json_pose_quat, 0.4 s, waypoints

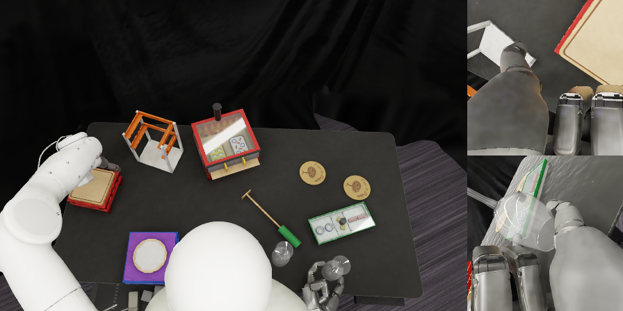R 242 -302 57, 76 -65 1, -64 -76 -7, 51, tips -53 -68 202, -53 -131 200, -28 -76 99, -8 -78 92, 10 -84 81. L 535 434 135, -14 -25 -96, 46 84 -28, 95, tips -58 47 200, -61 161 198, -19 77 101, 2 79 94, 20 86 84. Camera 63 -15 1165, 46 2 -89, 4 -100 -1
{"right": {"position": [0.242, -0.302, 0.057], "rotation": [0.221, 0.652, -0.265, 0.676], "gripper": 0.051, "thumb": [-0.053, -0.068, 0.202], "index": [-0.053, -0.131, 0.200], "middle": [-0.028, -0.076, 0.099], "ring": [-0.008, -0.078, 0.092], "little": [0.010, -0.084, 0.081]}, "left": {"position": [0.535, 0.434, 0.135], "rotation": [0.035, -0.246, -0.959, 0.137], "gripper": 0.095, "thumb": [-0.058, 0.047, 0.200], "index": [-0.061, 0.161, 0.198], "middle": [-0.019, 0.077, 0.101], "ring": [0.002, 0.079, 0.094], "little": [0.020, 0.086, 0.084]}}

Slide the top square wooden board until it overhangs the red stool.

{"right": {"position": [0.242, -0.303, 0.069], "rotation": [0.221, 0.652, -0.265, 0.675], "gripper": 0.005, "index": [-0.053, -0.132, 0.200]}, "left": {"position": [0.534, 0.434, 0.134]}}
